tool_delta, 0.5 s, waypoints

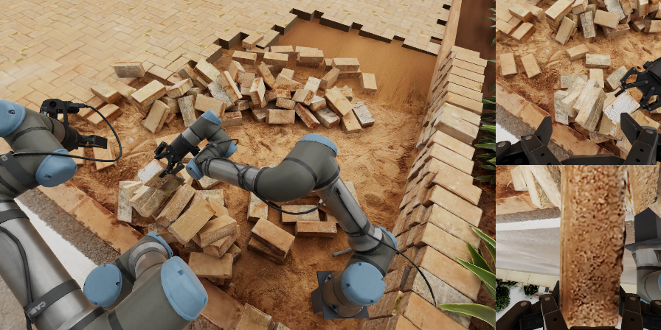R -351 860 562, -72 46 -52, 64 14 -76, 62. L -488 644 510, 1 87 49, 100 -2 2, 88. Camera 1360, 1 82 57, 100 -1 0

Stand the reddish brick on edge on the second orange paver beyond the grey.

R403592353474494495460
